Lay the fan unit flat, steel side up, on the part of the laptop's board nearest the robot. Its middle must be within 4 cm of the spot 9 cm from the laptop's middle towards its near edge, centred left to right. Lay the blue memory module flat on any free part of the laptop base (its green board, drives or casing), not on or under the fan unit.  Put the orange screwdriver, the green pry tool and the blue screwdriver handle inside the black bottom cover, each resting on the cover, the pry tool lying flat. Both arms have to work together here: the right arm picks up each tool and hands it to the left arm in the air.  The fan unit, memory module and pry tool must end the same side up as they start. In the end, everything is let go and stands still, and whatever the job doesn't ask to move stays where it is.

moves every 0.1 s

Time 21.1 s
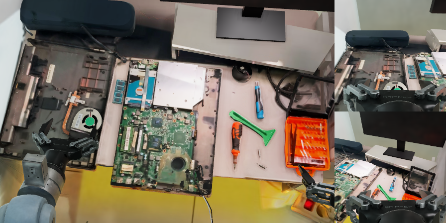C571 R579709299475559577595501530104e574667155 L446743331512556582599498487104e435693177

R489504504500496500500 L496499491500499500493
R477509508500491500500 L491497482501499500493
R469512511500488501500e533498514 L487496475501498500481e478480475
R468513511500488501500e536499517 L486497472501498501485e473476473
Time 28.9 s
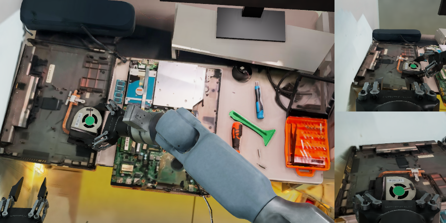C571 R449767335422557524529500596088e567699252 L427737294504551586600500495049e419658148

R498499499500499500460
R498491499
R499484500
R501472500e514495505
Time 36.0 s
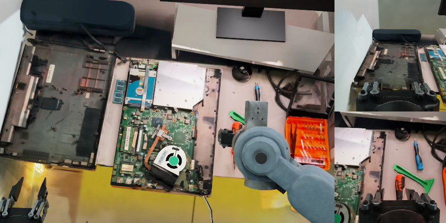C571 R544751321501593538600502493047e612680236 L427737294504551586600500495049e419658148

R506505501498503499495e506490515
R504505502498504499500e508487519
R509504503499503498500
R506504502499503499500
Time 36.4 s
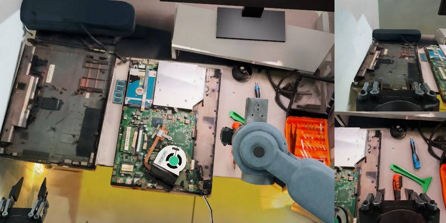C571 R545752321503593536599501489043e614677241 L427737294504551586600500495049e419658148

R507505501498503499500e504491512
R503503502e504491512
R504500503
R502501500
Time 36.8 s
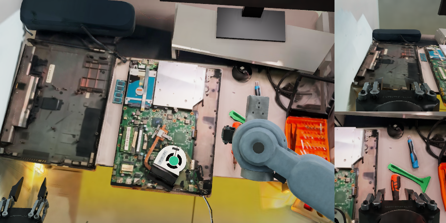C571 R546753322504594534599500487043e615675243 L427737294504551586600500495049e419658148

R502501500
R502501500
R502501500
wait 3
R501507505
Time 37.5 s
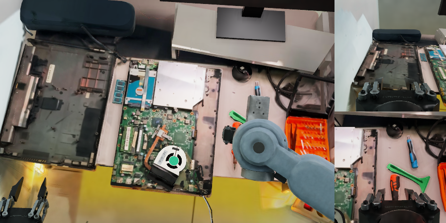C571 R547754322505594534599500487043e615675244 L427737294504551586600500495049e419658148

R502514510
R503521513500499499500
R502525514e497498513
R502522510e499496513
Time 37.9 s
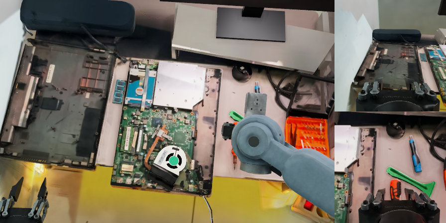C571 R547762327504594534599500488043e613675246 L427737294504551586600500495049e419658148

R503516508
R501510504
R498506502
R498502501e501496505
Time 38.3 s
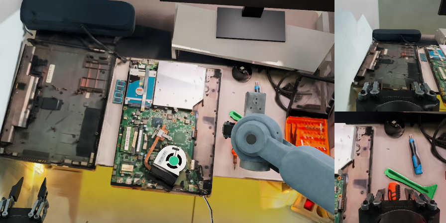C571 R548766328505594534599499487043e613675248 L427737294504551586600500495049e419658148

R498501501e502496504
R500500501500499500460
R500500500500499500460
R501500500500500500469
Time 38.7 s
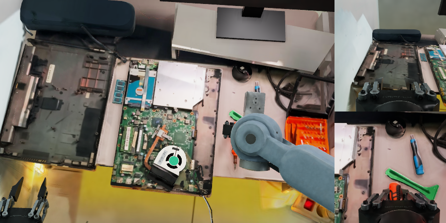C571 R548766329504594534599500488025e613674249 L427737294504551586600500495049e418658148

R500500500500500500476
R500500500500500500476
R500500500500500500476
R500487498 L505501507501502502500
R500475496 L511501513502503504500
R493465500502500501490 L515500518503503505500
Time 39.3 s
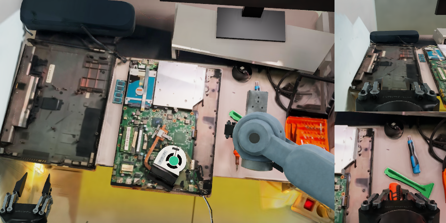C571 R548760327505594534599499487025e614673249 L429737297504549587600504493049e418661149

R487463502503500502490 L518501519504504505500
R485465502503501503490 L518501519504504504500
R478477509504502504490e496499511 L516501519503504504500
R470488516506503505490e487506514 L516501519504504505500
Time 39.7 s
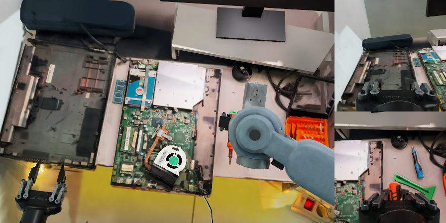C571 R542749330502592538599504484025e614672251 L437737305506545589598512487049e418668154

R464494517506503505490 L517501519504504505500
R478498509503502503490 L511502511502502502500
R479499510503502503490 L510500512502502503500
R474498516504503505490 L513501516503503505500
